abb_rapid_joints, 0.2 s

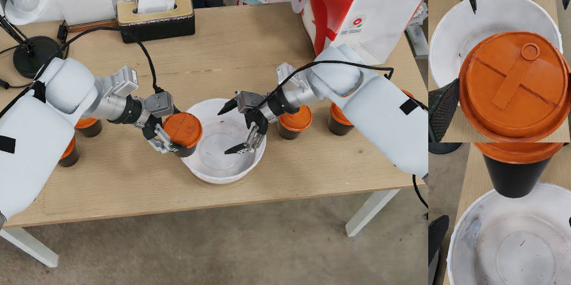R joints 31 56 -66 61 57 -14 -66, 605 -19 177, -1 77 -64, 100 1 0, 98. L joints -53 -60 99 -62 -76 10 64, 615 64 194, 3 -65 -76, -100 -5 1, 86. Camera 175 54 1004, 44 -6 -89, -13 -99 0
T_ROB_R: MoveAbsJ [31.4,56.0,-65.7,60.5,57.1,-13.9,-65.6], vmax, fine, tool0;
T_ROB_R: g_MoveTo 97.5;
T_ROB_L: MoveAbsJ [-52.9,-60.1,98.8,-61.6,-76.1,10.4,64.4], vmax, fine, tool0;
T_ROB_L: g_MoveTo 86.1;

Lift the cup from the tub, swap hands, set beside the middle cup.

T_ROB_R: MoveAbsJ [32.4,52.9,-65.5,62.7,57.5,-15.8,-64.8], vmax, fine, tool0;
T_ROB_R: g_MoveTo 97.8;
T_ROB_L: MoveAbsJ [-51.9,-56.8,96.6,-60.4,-73.8,12.8,64.5], vmax, fine, tool0;
T_ROB_L: g_MoveTo 45.1;
